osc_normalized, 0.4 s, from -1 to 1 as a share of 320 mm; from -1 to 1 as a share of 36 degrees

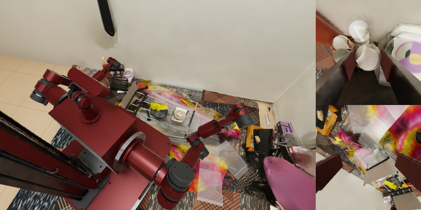R 497 -451 377, 16 4 -99, -88 46 -13, 92. L 647 634 131, 38 26 -89, 57 -82 0, 41. Camera -117 -401 1295, 46 33 -82, 58 -82 0

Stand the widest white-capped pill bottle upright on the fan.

[0.000, 0.000, 0.000, 0.000, 0.000, 0.000, -1.00, 0.002, -0.006, 0.075, 0.000, 0.000, 0.000, 0.28]
